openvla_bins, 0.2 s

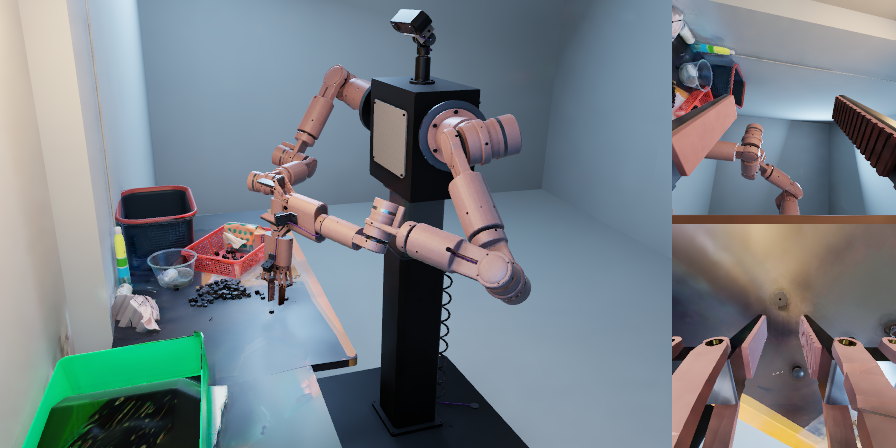R -171 212 1799, -6 96 27, -79 -21 57, 30. L -170 -59 1438, -74 -31 60, -3 -87 -49, 80. Base. Camera 852, 0 -94 -34

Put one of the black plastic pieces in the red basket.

128 129 128 129 128 128 94 128 128 128 128 128 128 254 128 128 128
